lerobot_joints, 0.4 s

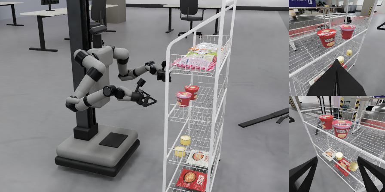R joints 23 39 40 -143 40 40 -48, 498 -239 -202, 72 65 -26, 67 -74 0, 89. L joints 13 41 11 -149 39 40 -22, 514 106 -191, 71 -67 -21, -68 -73 0, 0. Torso joints 256. Base. Camera 1031 -1827 427, -32 88 -34, 94 34 0
{"right_j1.pos": 22.7, "right_j2.pos": 39.1, "right_j3.pos": 40.1, "right_j4.pos": -142.7, "right_j5.pos": 40.1, "right_j6.pos": 40.4, "right_j7.pos": -47.7, "right_grip.pos": 99, "left_j1.pos": 13.3, "left_j2.pos": 40.6, "left_j3.pos": 11.3, "left_j4.pos": -149.5, "left_j5.pos": 39.0, "left_j6.pos": 40.5, "left_j7.pos": -21.6, "left_grip.pos": 0, "t1.pos": 256.5, "forward.pos": 0.0, "left.pos": 0.0, "turn_left.pos": 0.0}

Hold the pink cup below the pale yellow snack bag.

{"right_j1.pos": 22.7, "right_j2.pos": 39.1, "right_j3.pos": 40.1, "right_j4.pos": -142.7, "right_j5.pos": 40.1, "right_j6.pos": 40.4, "right_j7.pos": -47.7, "right_grip.pos": 99, "left_j1.pos": 13.3, "left_j2.pos": 40.6, "left_j3.pos": 11.3, "left_j4.pos": -149.5, "left_j5.pos": 39.0, "left_j6.pos": 40.5, "left_j7.pos": -21.6, "left_grip.pos": 0, "t1.pos": 256.5, "forward.pos": 10.0, "left.pos": 6.7, "turn_left.pos": 0.0}
